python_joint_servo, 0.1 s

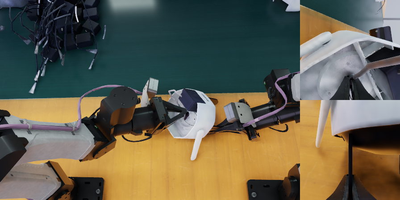R joints 2 103 30 -33 -63 -108, 163 -125 41, -15 89 -44, 99 17 0, 3. L joints -47 88 17 45 22 -79, 193 -23 95, 28 -87 -40, 11 -39 92, 3. Camera -12 -15 690, 37 11 -92, 2 -99 -11
right.servo_j([0.035, 1.796, 0.529, -0.582, -1.101, -1.877])
right.gripper.move(0.003)
left.servo_j([-0.823, 1.535, 0.296, 0.790, 0.392, -1.373])
left.gripper.move(0.003)

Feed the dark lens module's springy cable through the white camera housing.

right.gripper.move(0.000)
left.servo_j([-0.731, 1.441, 0.286, 0.685, 0.478, -1.327])
left.gripper.move(0.000)
